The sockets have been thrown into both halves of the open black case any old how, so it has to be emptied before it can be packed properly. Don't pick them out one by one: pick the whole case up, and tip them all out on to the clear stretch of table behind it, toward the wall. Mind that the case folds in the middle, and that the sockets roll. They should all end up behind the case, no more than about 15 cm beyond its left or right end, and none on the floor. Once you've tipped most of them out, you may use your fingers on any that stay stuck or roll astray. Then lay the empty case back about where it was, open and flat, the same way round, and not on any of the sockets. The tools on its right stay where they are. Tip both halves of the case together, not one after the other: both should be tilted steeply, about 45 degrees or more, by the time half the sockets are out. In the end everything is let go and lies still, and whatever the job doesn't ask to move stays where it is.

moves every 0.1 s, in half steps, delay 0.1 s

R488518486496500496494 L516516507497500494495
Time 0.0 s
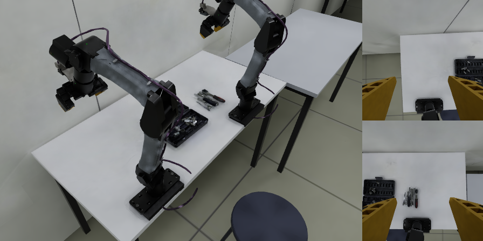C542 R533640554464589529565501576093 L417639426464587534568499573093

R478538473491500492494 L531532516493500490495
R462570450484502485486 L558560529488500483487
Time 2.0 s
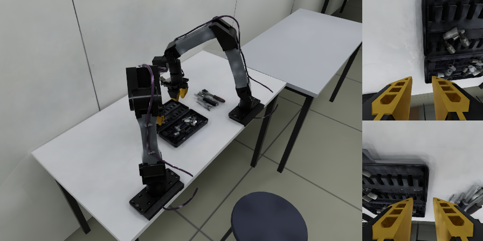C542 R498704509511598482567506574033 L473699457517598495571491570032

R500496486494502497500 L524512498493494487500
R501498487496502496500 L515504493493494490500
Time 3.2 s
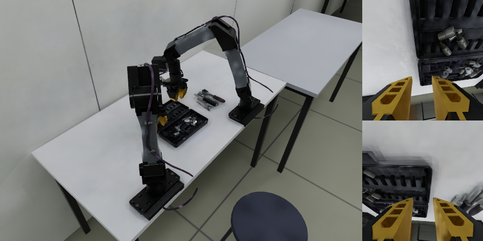C542 R496704508510598481567508573033 L477702459521598495569488571032

R507498490497500494500 L511502486490496493500
R507498490497500494500 L511502486491498494500
R506498491497500494500 L510502484491498494500
R507498493497500494500 L510500484491498494500
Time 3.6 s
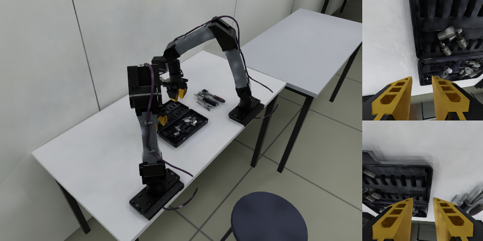C542 R496704508510598480567508574033 L477702459522597495569488571032

R508498494497502494500 L510500484491498494500
R510498496497502494500 L510500484491498494500
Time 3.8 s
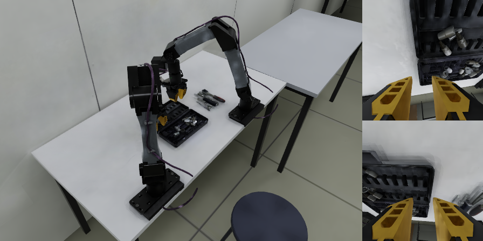C542 R496704508510598480567508574033 L477702459522597495569488571032

R510498496497502494500 L508502486491498494500
R511498497497500494500 L507502484491498494500
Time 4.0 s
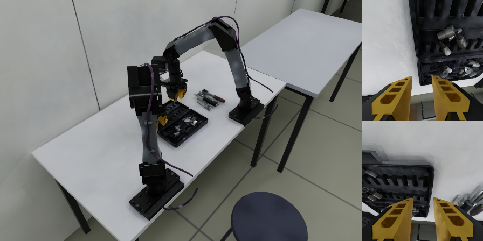C542 R496704508510598480567508573033 L477702459522597495569488571032

R511498497497500494500 L507502484491498497500
R511500497497500494500 L507500484491498497500
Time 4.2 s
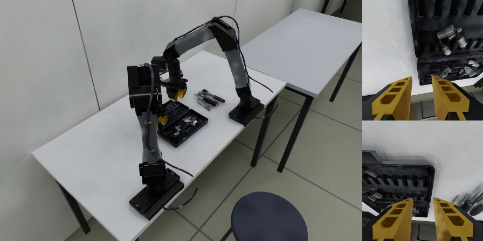C542 R496704507510597480567508573033 L477702459523597495569487572032

R511500497497500494500 L505500486491498497500
R511500497498500493500 L505500486491498497500
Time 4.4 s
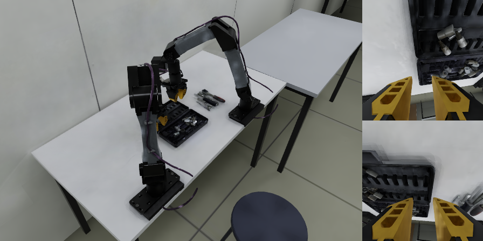C542 R496704507510597480567508573033 L477702459523597495568487572032

R521506495498502493500 L514512483490498499500
R532514495498502490500 L521524481487498499500
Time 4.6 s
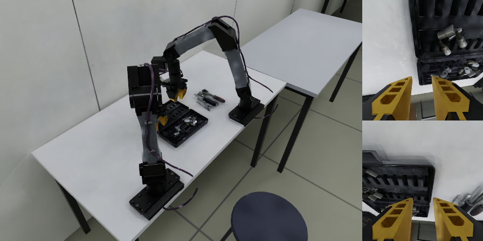C542 R496704507510597480567508573033 L477702459523597495568487572032

R534518494497502489500 L518522481487500499500
R530518495497502489500 L511518486490500499500
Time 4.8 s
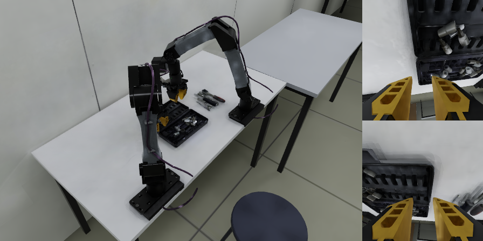C542 R497705507511597479568508573033 L479703458523597493568489572032

R524526495498502487500 L504526484487498499500
R527540495498502482500 L503538480482498499500
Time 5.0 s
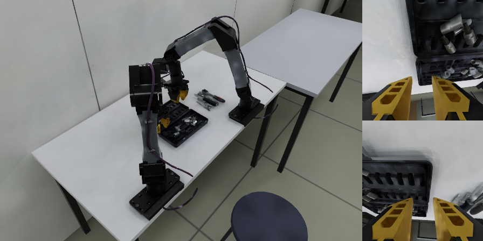C542 R498706507513597479568507573033 L480704458523597491569490572032

R530552495497502477500 L504548476477498498500
R532556495495500476500 L504548473477498498500
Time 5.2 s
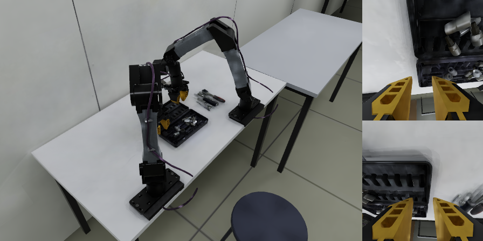C542 R499708507516596479569505573033 L480707457523596487568493573032

R527546495497500483500 L504538479484498499500
R521536495498500490500 L504532484490500499500
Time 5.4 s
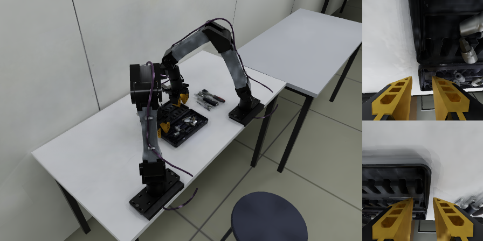C542 R500711507520595478569502572033 L480710456524596483568496573032

R516530498500500494494 L503524489494500500494
R513528501501500496494 L503518489494500500494
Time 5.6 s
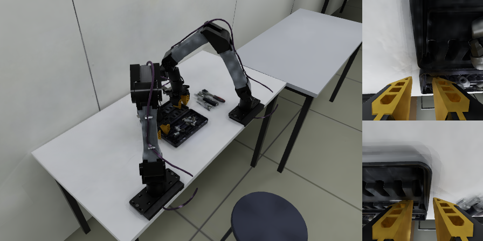C542 R501713506522595476569502572031 L480713455524595482568497573031

R510518504501500496483 L501510487494500500483
R509508506503500497486 L500504486493500502486
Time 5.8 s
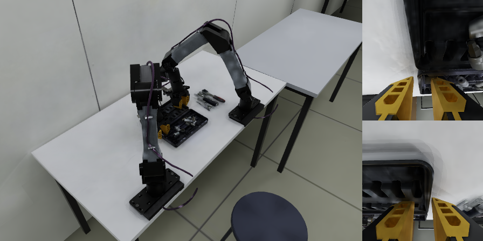C542 R502714505522594475569502572024 L480713456525595483568495573024

R510508507503500497479 L498504482492500503479
R509508506503500497485 L498504484493500502485
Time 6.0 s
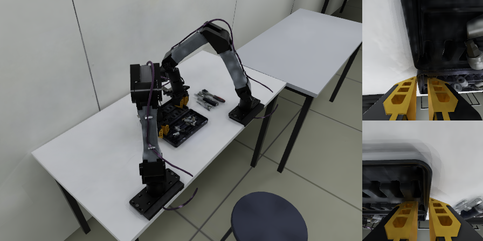C542 R502714505523594476569502573014 L480713456525595483568495573015

R501510499 L501506493
R501510499 L503506494
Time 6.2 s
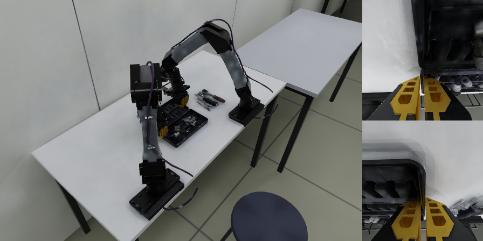C542 R503714506524594478568500573004 L480713455524595481568498574004

R503508497 L503506494
R501508499 L503506494
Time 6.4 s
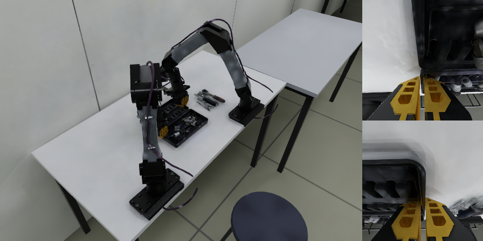C542 R503714506524594478568500573004 L480713455524595481568498574004

R501510499 L503506494
R501500499499504496497 L503496494493502496497
R503490497497502494497 L503486494487502493497
R503480497497502494497 L503476494489502495497
R503468497497504494497 L503464494489502495497
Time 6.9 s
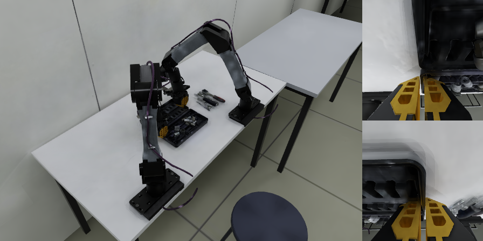C542 R503714506524594478568500574004 L480713455524595480568499574004

R504464496497504494497 L504458493493502496497
R507460496497504494497 L506454491493502496497
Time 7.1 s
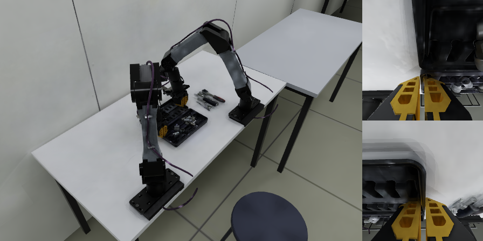C542 R502713507525594478568500574004 L479712455524594478567500574004

R507464496497504494497 L506458491494502494497
R507466496497504497497 L506460491494502494497
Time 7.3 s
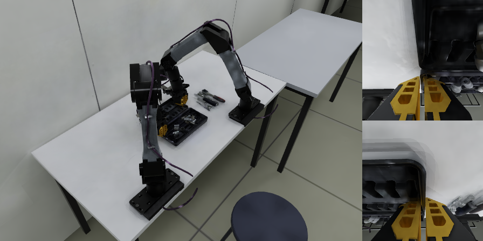C542 R502712507525594478567499574004 L479711455525594478567500574004

R506468494 L506462491496502496497
R506470494 L507464490496502496497
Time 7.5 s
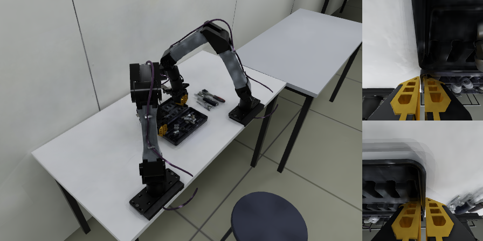C542 R502712507526594478567499574004 L479711455525594477567500574004

R506472494 L507464490496502496497
R506472494 L506464491496502496497
R506472494 L506464491496502496497
R506472494 L506464491496502496497
R506470494 L506464491496502496497
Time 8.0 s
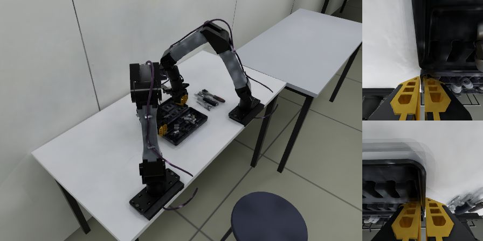C542 R502712507526594478567499574004 L479711455525594477567500574004

R506472494 L506466491496502496497
R506478494 L504470490
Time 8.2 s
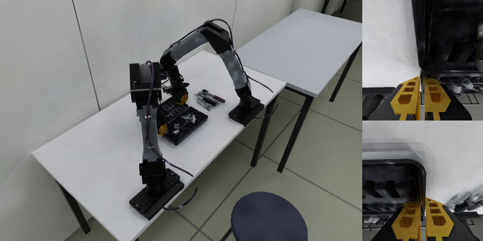C542 R502711507527594477568499574004 L480710455525594477567500574004

R504480496 L504474490
R503482497 L504478493
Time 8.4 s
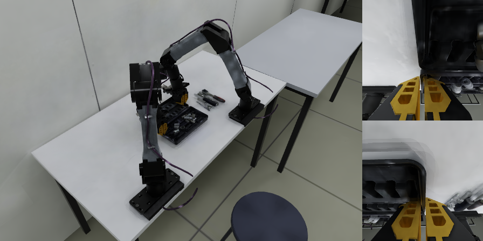C542 R502710507527593477568499574004 L480709455525594476568500574004

R503482497 L504478493
R503482497 L504478493
R503482497 L504478493
R503482497 L504478493
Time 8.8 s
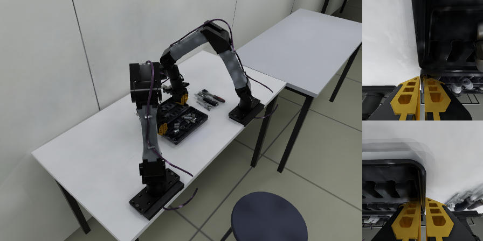C542 R503710506527593476568499574004 L480709455526594476568500574004

R501484499 L504480493
R501486499 L503484494
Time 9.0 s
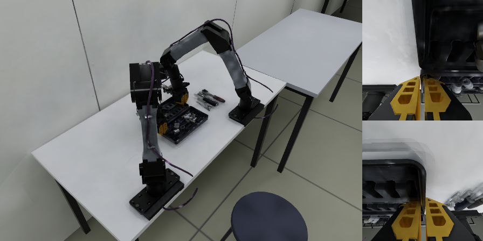C542 R503709506527593476568499573004 L480708455526593475568501573004

R500492500 L503488494
R497496500 L503492494
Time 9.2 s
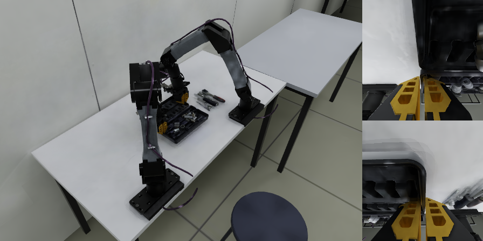C542 R503709506527593476568499573004 L480707455526594476568500573004

L503494494
L503494494
L503494494
L503494494
L503496494
